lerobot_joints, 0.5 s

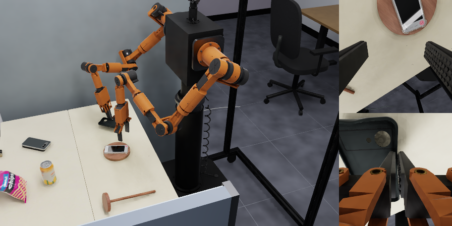R joints 133 -70 -114 -74 44 115 66, 389 -284 45, -17 15 -97, -71 -71 1, 3. L joints -119 -105 151 -94 -21 119 -28, 396 60 153, 0 0 -100, -68 -73 0, 71. Torso joints 30. Base. Camera 752 1532 1319, -32 -76 -56, -92 38 0
{"right_j1.pos": 132.7, "right_j2.pos": -70.3, "right_j3.pos": -113.6, "right_j4.pos": -74.1, "right_j5.pos": 43.8, "right_j6.pos": 114.8, "right_j7.pos": 65.9, "right_grip.pos": 4, "left_j1.pos": -119.2, "left_j2.pos": -104.9, "left_j3.pos": 150.9, "left_j4.pos": -93.9, "left_j5.pos": -21.4, "left_j6.pos": 119.3, "left_j7.pos": -28.0, "left_grip.pos": 97, "t1.pos": 30.0, "forward.pos": 0.0, "left.pos": 0.0, "turn_left.pos": 0.0}

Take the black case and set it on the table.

{"right_j1.pos": 131.9, "right_j2.pos": -70.4, "right_j3.pos": -114.3, "right_j4.pos": -72.1, "right_j5.pos": 43.4, "right_j6.pos": 112.2, "right_j7.pos": 64.8, "right_grip.pos": 0, "left_j1.pos": -119.2, "left_j2.pos": -104.9, "left_j3.pos": 150.9, "left_j4.pos": -93.9, "left_j5.pos": -21.4, "left_j6.pos": 119.3, "left_j7.pos": -28.0, "left_grip.pos": 100, "t1.pos": 30.0, "forward.pos": 0.0, "left.pos": 0.0, "turn_left.pos": 0.0}
